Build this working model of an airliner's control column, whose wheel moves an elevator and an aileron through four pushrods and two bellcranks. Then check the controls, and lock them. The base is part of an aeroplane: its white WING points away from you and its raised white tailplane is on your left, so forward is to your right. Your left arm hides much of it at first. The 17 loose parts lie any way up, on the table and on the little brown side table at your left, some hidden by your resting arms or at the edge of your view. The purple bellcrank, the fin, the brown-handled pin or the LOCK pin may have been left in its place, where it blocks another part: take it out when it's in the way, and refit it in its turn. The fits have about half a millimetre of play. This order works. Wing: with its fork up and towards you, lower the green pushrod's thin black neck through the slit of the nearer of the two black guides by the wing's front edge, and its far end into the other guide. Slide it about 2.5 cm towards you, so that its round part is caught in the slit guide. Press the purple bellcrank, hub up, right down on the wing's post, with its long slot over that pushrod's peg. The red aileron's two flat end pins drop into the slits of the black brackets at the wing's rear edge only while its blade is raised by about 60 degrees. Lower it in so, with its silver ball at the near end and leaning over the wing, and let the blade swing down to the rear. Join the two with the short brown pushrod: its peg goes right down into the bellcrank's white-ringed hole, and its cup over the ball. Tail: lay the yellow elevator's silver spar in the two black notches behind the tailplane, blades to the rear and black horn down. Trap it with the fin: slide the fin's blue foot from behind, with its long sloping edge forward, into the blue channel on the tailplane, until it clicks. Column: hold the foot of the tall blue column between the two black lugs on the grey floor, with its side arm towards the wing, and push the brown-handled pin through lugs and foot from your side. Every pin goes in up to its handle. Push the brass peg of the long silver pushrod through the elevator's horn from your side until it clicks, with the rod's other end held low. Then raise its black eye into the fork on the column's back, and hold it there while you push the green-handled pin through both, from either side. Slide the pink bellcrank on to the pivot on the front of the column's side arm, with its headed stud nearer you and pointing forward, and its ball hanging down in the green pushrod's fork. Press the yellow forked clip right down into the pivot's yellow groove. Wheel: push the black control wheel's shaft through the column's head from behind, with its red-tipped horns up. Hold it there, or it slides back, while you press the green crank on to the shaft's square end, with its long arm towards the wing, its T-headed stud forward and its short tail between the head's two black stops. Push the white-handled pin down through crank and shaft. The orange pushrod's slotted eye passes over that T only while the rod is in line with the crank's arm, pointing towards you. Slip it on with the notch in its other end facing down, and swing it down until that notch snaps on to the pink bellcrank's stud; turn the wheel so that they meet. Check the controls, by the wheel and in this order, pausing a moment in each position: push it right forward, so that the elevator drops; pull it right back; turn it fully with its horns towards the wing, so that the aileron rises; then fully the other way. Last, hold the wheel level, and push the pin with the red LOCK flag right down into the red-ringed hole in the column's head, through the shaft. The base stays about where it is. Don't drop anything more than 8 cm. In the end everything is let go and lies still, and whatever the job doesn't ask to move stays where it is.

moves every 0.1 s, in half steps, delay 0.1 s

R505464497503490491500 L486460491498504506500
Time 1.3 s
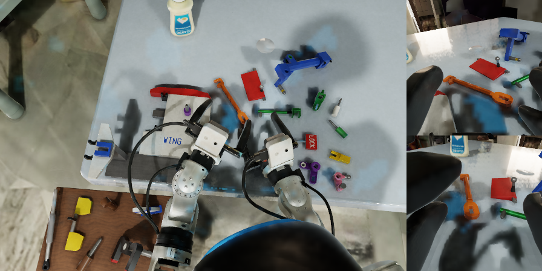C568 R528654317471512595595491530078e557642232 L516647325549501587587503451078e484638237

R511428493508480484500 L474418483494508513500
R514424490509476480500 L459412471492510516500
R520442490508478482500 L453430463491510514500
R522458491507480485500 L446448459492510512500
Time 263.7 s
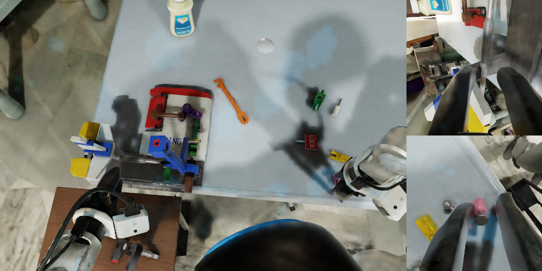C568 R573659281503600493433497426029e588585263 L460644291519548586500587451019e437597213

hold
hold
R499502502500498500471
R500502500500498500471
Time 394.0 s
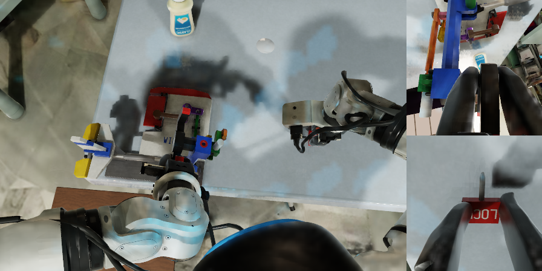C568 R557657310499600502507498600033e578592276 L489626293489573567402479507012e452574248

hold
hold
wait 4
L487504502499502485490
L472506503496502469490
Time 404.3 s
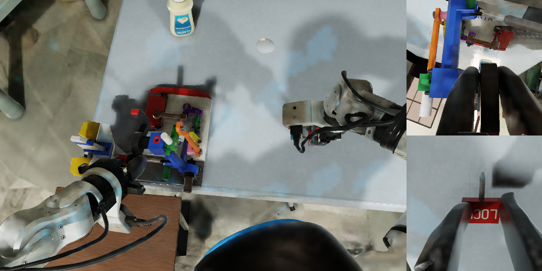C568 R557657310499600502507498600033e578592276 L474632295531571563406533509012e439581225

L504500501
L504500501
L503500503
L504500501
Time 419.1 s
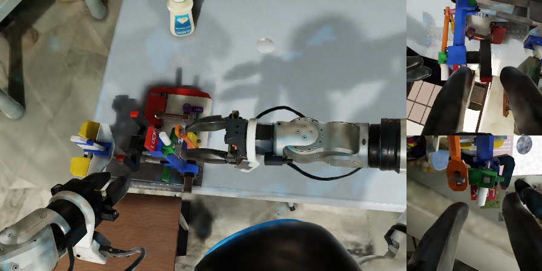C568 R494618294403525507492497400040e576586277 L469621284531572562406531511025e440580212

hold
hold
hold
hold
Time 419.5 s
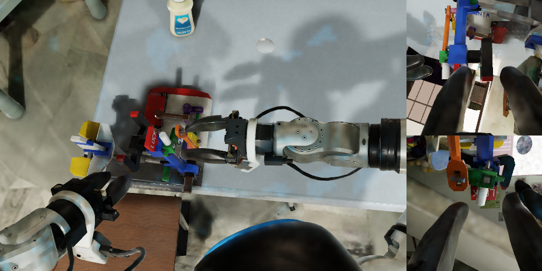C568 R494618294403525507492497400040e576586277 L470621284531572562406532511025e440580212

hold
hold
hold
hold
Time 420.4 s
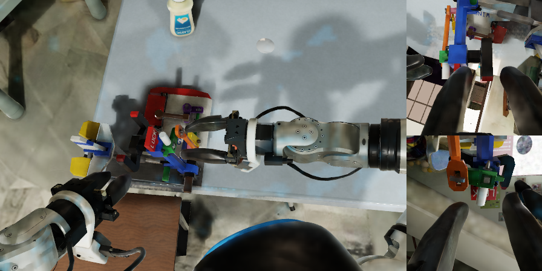C568 R494618294403525507492497400040e576586277 L470621284531572562406532510025e440580212

done
